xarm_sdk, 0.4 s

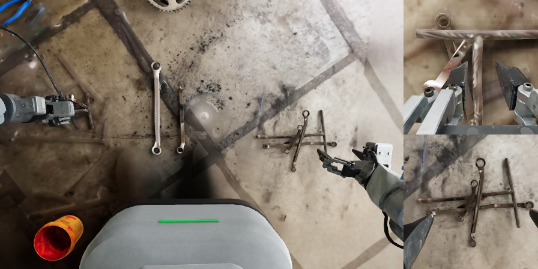R 233 -408 206, 36 0 -93, 1 -100 0, 101. L 335 380 16, 3 -25 -97, -99 -12 0, 30. Camera 297 3 789, -4 -6 -100, 1 -100 6
right.set_servo_cartesian([233.2, -407.7, 205.7, 179.9, -21.0, 0.4])
right.set_gripper_position(850)
left.set_servo_cartesian([335.1, 380.2, 15.6, -179.9, -14.8, -83.1])
left.set_gripper_position(253)

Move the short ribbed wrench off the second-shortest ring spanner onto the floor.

right.set_servo_cartesian([233.1, -407.9, 205.6, 179.8, -21.0, 0.5])
left.set_servo_cartesian([335.7, 379.8, 10.0, -179.9, -15.0, -83.1])
left.set_gripper_position(252)
